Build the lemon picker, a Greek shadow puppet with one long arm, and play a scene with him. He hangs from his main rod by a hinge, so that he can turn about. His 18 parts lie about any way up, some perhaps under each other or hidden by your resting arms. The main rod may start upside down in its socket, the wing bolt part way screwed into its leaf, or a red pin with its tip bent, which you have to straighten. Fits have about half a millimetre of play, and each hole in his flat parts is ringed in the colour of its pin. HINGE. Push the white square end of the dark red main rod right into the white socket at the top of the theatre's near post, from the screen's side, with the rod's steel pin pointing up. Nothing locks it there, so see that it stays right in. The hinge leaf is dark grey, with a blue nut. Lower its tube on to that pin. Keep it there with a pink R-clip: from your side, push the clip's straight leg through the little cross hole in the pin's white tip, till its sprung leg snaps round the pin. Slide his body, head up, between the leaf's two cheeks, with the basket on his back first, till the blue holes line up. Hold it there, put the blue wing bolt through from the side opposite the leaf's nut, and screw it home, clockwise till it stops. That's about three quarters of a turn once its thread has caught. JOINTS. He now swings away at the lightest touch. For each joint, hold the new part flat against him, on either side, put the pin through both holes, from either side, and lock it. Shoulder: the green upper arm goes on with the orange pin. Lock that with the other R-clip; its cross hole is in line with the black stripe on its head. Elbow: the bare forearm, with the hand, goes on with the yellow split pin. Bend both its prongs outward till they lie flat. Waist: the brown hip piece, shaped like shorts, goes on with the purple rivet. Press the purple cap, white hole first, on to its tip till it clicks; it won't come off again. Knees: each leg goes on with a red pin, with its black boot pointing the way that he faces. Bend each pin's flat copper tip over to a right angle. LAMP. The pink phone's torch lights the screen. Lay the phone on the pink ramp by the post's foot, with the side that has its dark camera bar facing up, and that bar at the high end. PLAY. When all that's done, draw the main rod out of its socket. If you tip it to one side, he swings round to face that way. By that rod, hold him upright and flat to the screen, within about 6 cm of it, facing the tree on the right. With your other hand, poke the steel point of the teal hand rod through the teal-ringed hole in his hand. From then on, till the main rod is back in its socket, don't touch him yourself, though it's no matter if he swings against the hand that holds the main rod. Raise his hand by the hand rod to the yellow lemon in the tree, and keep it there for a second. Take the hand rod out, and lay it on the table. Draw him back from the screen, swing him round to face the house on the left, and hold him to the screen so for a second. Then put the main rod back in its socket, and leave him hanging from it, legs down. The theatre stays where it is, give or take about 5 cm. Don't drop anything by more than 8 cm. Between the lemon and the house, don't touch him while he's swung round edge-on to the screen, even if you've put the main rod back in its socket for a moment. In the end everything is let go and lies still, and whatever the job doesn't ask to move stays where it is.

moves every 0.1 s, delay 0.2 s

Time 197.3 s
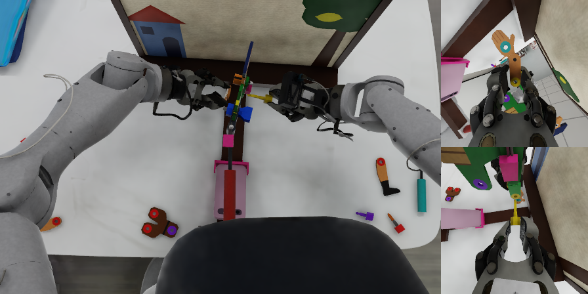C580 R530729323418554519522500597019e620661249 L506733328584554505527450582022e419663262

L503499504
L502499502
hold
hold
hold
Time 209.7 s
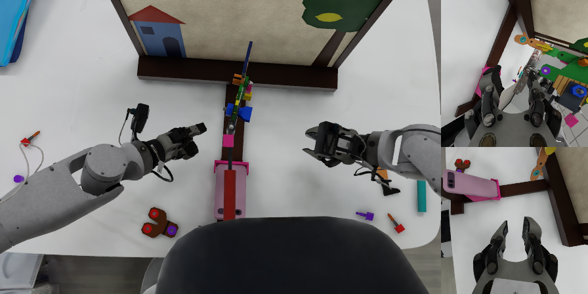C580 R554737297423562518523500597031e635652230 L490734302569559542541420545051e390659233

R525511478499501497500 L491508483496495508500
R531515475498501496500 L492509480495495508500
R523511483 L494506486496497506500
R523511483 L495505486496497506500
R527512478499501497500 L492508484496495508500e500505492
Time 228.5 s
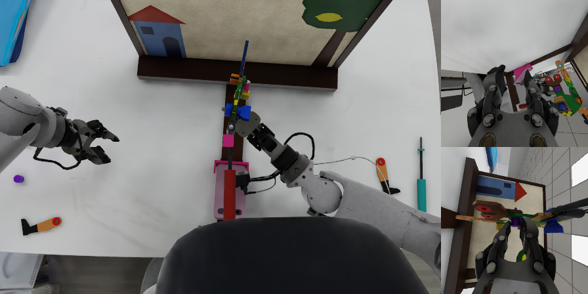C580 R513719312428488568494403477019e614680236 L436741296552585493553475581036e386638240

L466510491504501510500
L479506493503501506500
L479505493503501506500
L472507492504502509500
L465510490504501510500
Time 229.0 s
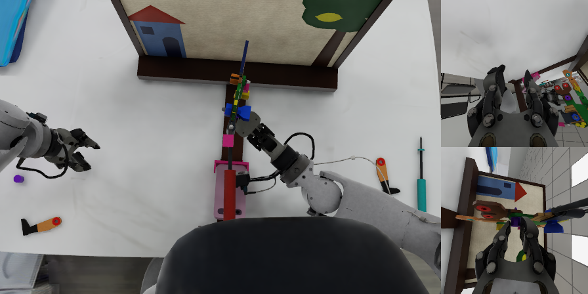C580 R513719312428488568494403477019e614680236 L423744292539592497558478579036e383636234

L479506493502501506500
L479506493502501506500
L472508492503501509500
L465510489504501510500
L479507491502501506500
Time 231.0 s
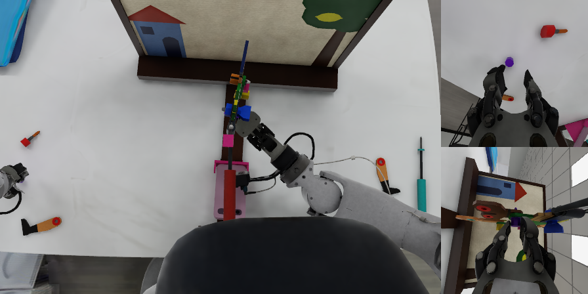C580 R513719312428488568494403477019e614680236 L373757279486598517570498571036e379633219

L492503496500500502500
L492503497500500502500
L492503497500500503500
L496502497
L500501498
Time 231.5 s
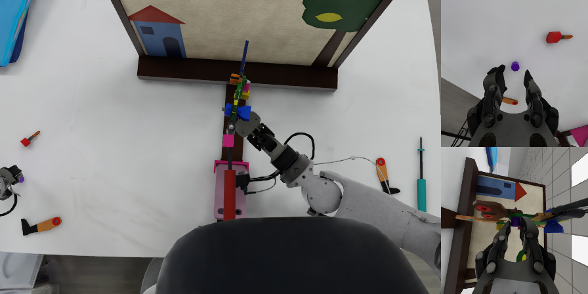C580 R513719312428488568494403477019e614680236 L368758278482597519571500571036e379633219

hold
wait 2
L501507501500494500500
L501513503500488500500
L502510503500493500500
L501507503500496500500
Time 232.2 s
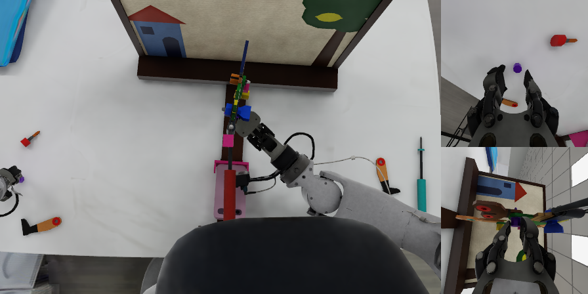C580 R513719312428488568494403477019e614680236 L368759278480596518568501573036e379634220

L500508502500495500500
L501509502500495500500
L501506502500497500500
L500505502
L499506501
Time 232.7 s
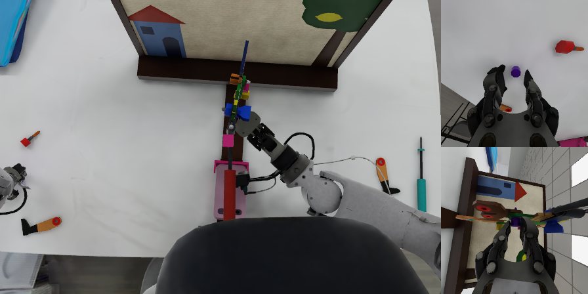C580 R513719312428488568494403477019e614680236 L368764278478596515559501581036e380638224

L500507501
L500505500
L500504500
L500502500500499500464
L500501500500499500464
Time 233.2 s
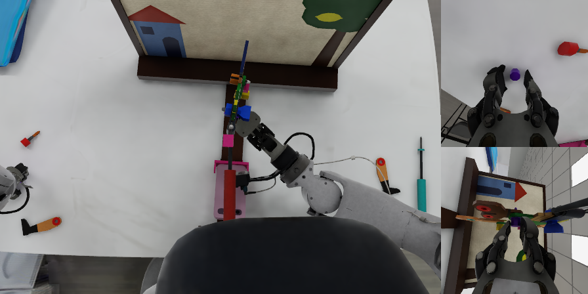C580 R513719312428488568494403477019e614680236 L368767279478596515559501581036e381640225

L500501500500500500478
L500501500500500499481
L500501500500500499481
L500500500500500500481
hold
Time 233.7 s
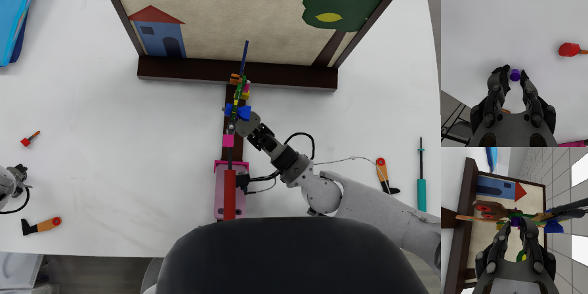C580 R513719312428488568494403477019e614680236 L368767279478596515558500582020e381639225

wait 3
L501486500
L502471500
L514471507503503495490
L528479513505505490490
L530485511504505490490
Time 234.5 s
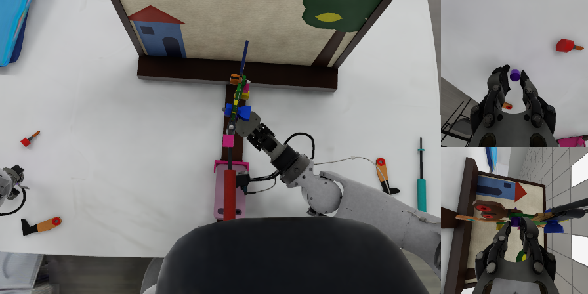C580 R513719312428488568494403477019e614680236 L369761278479597515559500581020e380636222

L529487511505506490490
L532488511505506489490
L531489509504506490490
L532488511504506490490
L532488511504506489490
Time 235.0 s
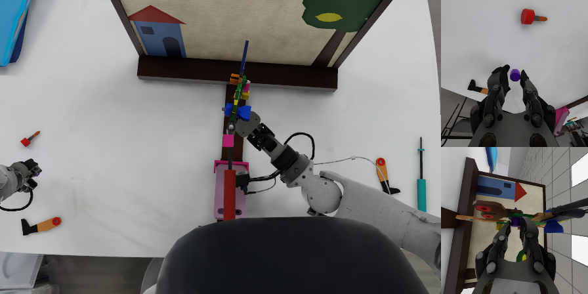C580 R513719312428488568494403477019e614680236 L386755283500597523566483573020e378632218

L531488511505506489490
L531489510505506490490
L533489510504506490490
L532489511504506490490
L532488511504506489490
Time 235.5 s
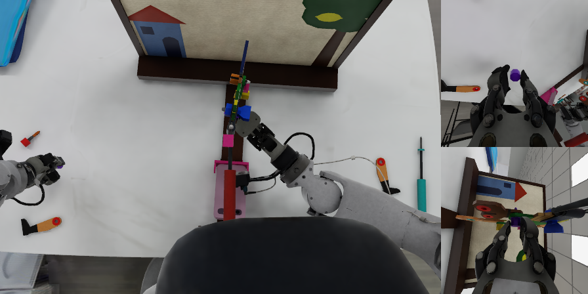C580 R513719312428488568494403477019e614680236 L403750287522593529568465564020e378632218

L533488511504506489490
L532489511504506490490
L532489511504506489490
L532489511504506489490
L530490510504506490490e502511504
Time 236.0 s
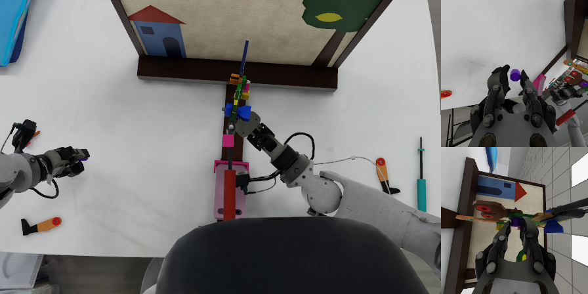C580 R513719312428488568494403477019e614680236 L420745292543585531566447553020e379633220

L532490510504506490490e503512505
L533490509504505489490
L532490509504506489490
L531490509504506489490
L532489510504506489490
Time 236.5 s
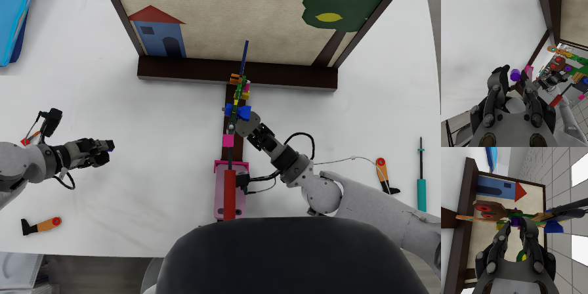C580 R513719312428488568494403477019e614680236 L436740297560573531560432542020e380638224

L531490510504506490490
L531490510504506490490
L533489510504506489490
L532490510504505489490
L532490510504506490490
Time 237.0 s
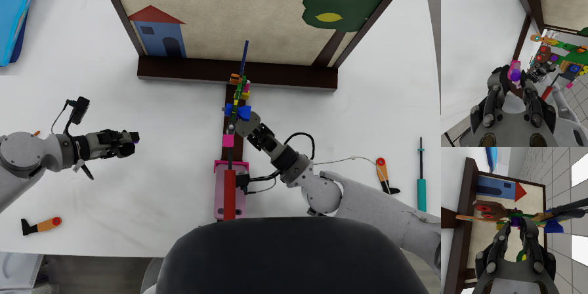C580 R513719312428488568494403477019e614680236 L454735301578556527549418529020e384645231

L532490509503506490490
L532489510504506489490e514522510
L531490510504506489490e516523510
L532489510504505489490
L532489510504505489490
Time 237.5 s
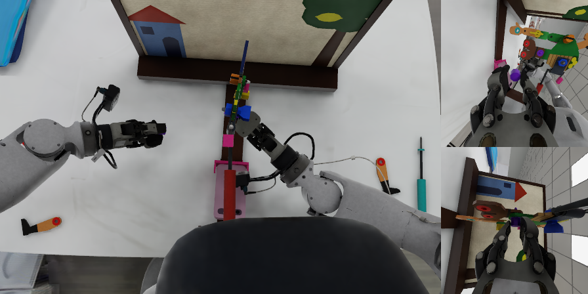C580 R513719312428488568494403477019e614680236 L470730305589540521536409519020e389653238

L532489510504506489490
L532490510504506490490
L529490510503505491490
L518493507502503494490
L514494507502502495490
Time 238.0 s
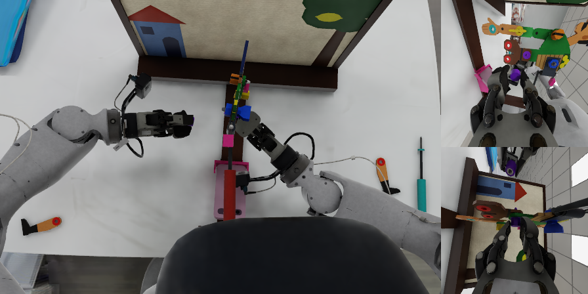C580 R513719312428488568494403477019e614680236 L488725310598518512517402509020e401663246

L514494507502502494490
L515494506502502495490e517512505
L511496505502502496490
L509496505501501496490
L507496505501501497490
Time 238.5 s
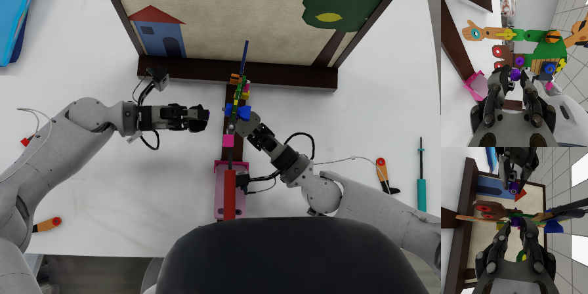C580 R513719312428488568494403477019e614680236 L496722312599509507509400505020e409668250

L506496503501501498490
L506496504501501498490
L507495504502501497490
L506496505502500497490
L503497503
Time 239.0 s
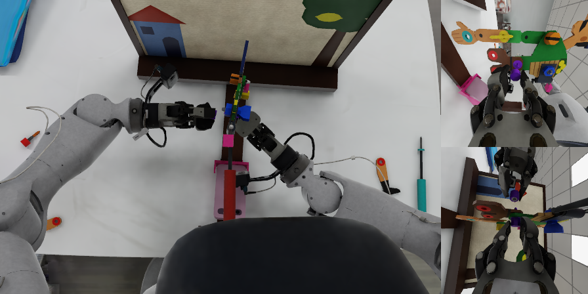C580 R513719312428488568494403477019e614680236 L500721313600504504504400503020e413671252

L500498502
L499498502
L499498502
L499498502
L499498502
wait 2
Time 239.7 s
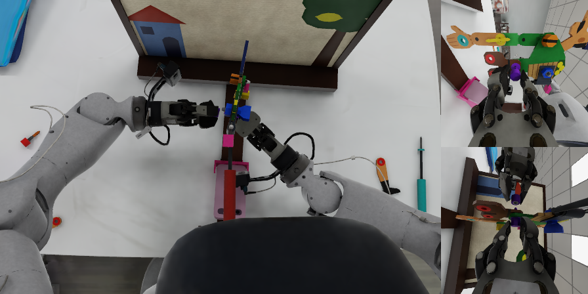C580 R513719312428488568494403477019e614680236 L501721314600502504502400502020e415672253

hold
L503500500499500499490
L506500500
L508500499499500499490
L507500498
L507501498
L507501497
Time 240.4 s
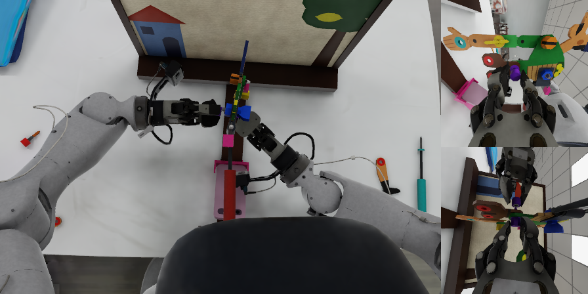C580 R513719312428488568494403477019e614680236 L503720314600501505501400503020e416672253

L507501497
L507501496
L508501495
L508501494
R498500499 L509501494
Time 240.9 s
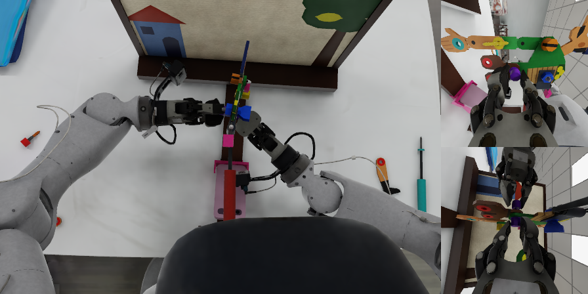C580 R513719312428488568494403477019e614680236 L505720315600501506501400503020e417672253

R498500499 L510501493
R497500499 L511501492
R497499498 L512501491
R496499498 L511501491
R496500498 L510501491
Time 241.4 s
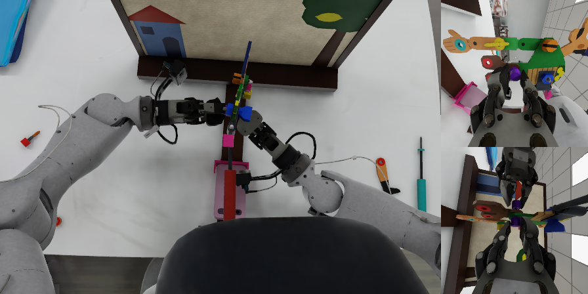C580 R514720312428488569494403477019e614680236 L505720315600501507501400502020e417672253

R496500498 L510501491
R496499498 L510501491
R495499498 L510501491
R495500498 L510501491
R496500498 L510501491
R496499498 L510501491
R495499498 L510501491
R495500498 L510501491
R496500498 L510501491
R496499498 L510501491
R495499498 L510501491
R495500498 L510501491
R496500498 L510501491
R496500498 L508501491
R495499498 L506501492
R495499498 L504501493
R496500498 L502501493
R497500498 L503501494
R497500499 L504500494
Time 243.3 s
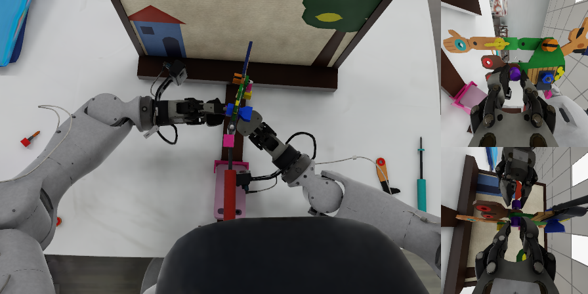C580 R514720312428488568494403477019e614680236 L505720315600501507501400503020e417672253

R497500499 L505500495
L503500498
L502500499
L502500499
hold
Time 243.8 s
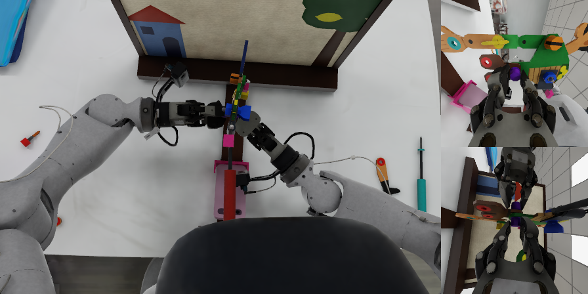C580 R513719312428488568494403477019e614680236 L506720313600501505501400503020e417672253

hold
hold
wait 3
L502500499
L503500499500501499490
L504500499
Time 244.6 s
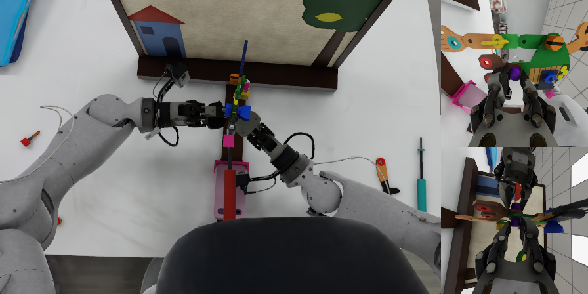C580 R513719312428488568494403477019e614680236 L507720313600501505501400503020e417673253

L505500499500502500490
L504500499
L505499499500502500490
L505499498
L504499498
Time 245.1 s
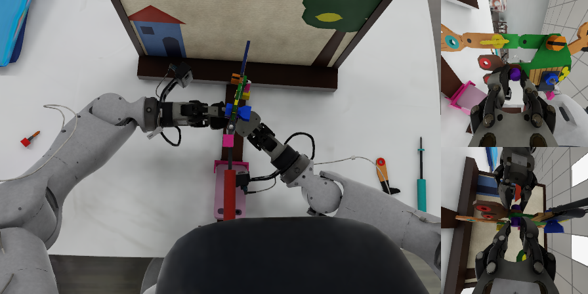C580 R513720312428488568494403477019e614680236 L508721313600500503500400504020e419673254

L503499498
L503499498
L503499498
L503499498
L503499498
L503499498
L503499498
L503499498
L503499498
L503499498
L503499498
L503499498
L503499498
L501499499
L498499499
L496499500
L494500501
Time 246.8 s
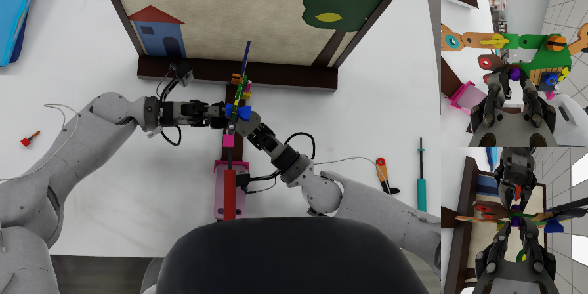C580 R513720312428488568494403477019e614680236 L508721313600500502500400504020e419673254

L495500501
L498500501
L498500501
L498500501
L498500501
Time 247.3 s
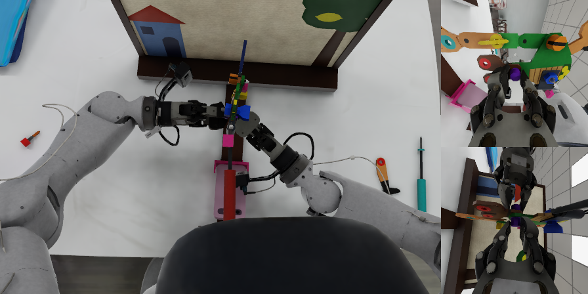C580 R513719312427488568494403477019e614680236 L507720313600500501500400504020e419673254

L498500501
L498500501
L498500501
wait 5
R501500500500500501514 L499500501501500500514
R501500500500500501514 L499500501501500500514
R500501500500500500511 L499501501500499500511
R498500499
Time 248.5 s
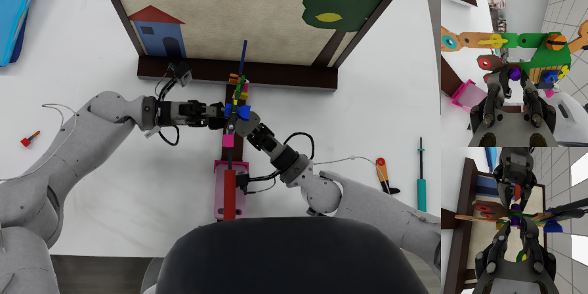C580 R513719312428488568495403477025e614680236 L507720313600500501500400503026e419673254

R498500499
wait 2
R509501490 L487500499
R519503482 L473500499499500501500
R528508480494503503500 L468505497496494505505
R531511480489505506500 L472508492493490508505
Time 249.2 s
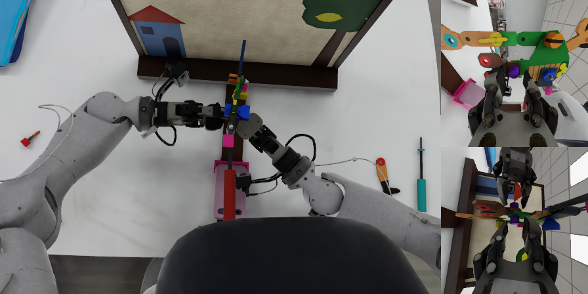C580 R515719310427487568495403476031e616679235 L503720312600500501500400503032e417672253

R524509483491504505500 L480508486494493507500
R525509484491504505500 L481507486494493507500
R529509484488505508500 L479508486493490509500
R523509485490504506500 L482507487494492507500
R523508485490504505500 L483507485494493507500e479489478
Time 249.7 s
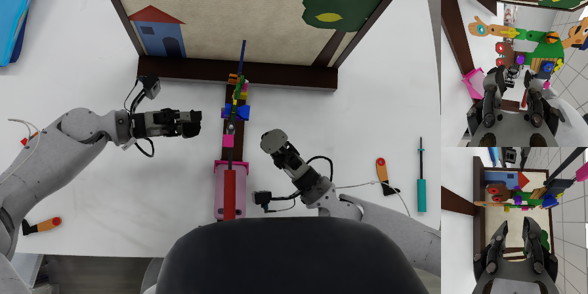C580 R529723302434491575505400492031e623676227 L490723310598514517511402514037e401666244

R528508483488505507500e513491480 L480508486492491508500e478486476
R525508485491504505500e511492480 L481505489494492506500
R526508485491505506500 L482505489494492507500
R529507484488505508500 L480508487493490509500
R524507485490504505500 L483507487494492507500
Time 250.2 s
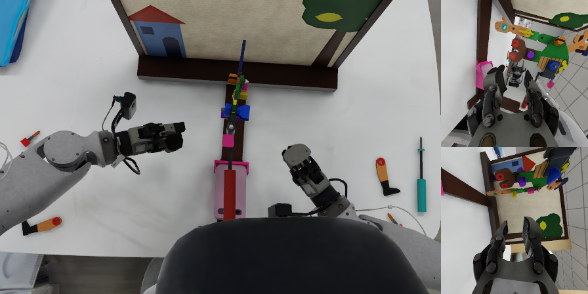C580 R541728294441498581516402510031e629671220 L481727304591529529521406528037e390658234

R525506485491504505500 L483507486494492507500
R528507483488505508500e510486483 L479509486493490508500
R525508486490504505500e509488483 L482508487493492507500
R526507485490504505500 L483507487493492507500
R529507484489505507500 L480507487493490508500
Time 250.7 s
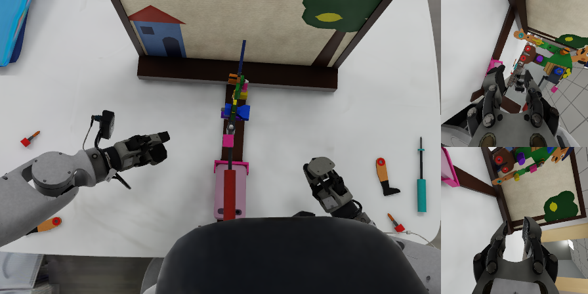C580 R554731288447507585529408525031e633665214 L471731299581544539527413541037e384650226

R525506486491504505500 L482507487494492507500
R525507485490504505500 L483507487494492507500
R529507483488505507500 L480509486492490508500
R524507485490504505500e505486489 L483507487493492506500
R524508485490504505500e505486489 L483507487494492507500
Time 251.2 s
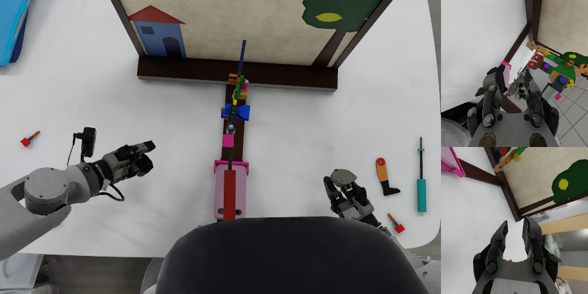C580 R568735280453518587543419540031e638657210 L460735292565561546531424557037e380643220

R528509482488505508500 L479509486493490509500
R524507484491504505500 L484507487494492506500
R525507486491504505500 L483506487493492507500
R529509484488505507500 L478509485492489509500
R525508487491504504500 L484506488494492506500
